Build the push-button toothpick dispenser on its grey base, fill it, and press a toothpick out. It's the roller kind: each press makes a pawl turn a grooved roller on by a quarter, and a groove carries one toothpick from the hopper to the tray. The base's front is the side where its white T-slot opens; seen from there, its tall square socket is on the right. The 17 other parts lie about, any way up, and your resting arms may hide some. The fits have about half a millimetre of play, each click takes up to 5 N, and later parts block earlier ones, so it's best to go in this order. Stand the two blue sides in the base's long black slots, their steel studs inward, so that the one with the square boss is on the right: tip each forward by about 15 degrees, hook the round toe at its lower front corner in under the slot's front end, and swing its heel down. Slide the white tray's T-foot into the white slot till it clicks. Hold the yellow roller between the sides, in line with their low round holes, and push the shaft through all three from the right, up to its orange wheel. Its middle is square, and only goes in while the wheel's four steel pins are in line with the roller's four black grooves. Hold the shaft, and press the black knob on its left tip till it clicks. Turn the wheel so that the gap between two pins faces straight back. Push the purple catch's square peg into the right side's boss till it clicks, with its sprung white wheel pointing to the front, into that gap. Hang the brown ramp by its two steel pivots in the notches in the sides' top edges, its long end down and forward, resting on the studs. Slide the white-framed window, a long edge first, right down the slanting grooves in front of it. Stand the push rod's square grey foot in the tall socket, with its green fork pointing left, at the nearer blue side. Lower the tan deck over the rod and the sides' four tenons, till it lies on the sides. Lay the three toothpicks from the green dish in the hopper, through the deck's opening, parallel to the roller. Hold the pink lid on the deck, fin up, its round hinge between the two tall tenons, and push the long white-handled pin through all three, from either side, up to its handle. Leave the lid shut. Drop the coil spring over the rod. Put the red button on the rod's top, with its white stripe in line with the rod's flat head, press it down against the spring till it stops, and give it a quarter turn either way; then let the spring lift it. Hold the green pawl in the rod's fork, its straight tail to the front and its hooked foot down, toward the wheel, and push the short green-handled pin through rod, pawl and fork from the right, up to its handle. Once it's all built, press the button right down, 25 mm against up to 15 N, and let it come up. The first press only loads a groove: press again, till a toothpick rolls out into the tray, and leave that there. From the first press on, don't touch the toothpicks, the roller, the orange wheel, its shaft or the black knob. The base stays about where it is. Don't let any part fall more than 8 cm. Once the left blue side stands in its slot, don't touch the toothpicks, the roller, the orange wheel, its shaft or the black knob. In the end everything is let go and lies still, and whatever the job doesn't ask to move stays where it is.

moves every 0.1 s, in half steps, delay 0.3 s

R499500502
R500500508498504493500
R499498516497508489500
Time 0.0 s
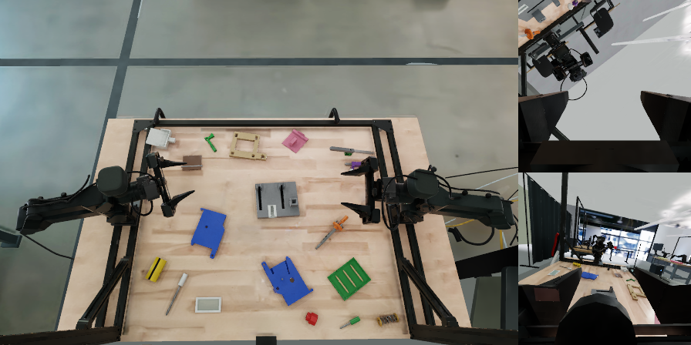C565 R562700330401487503506483598080 L456705340596497527476444579080

R502496523494512484500
R503494532493516479500
R505494539493518475500
R508494544489520472500
R513496548486524469500
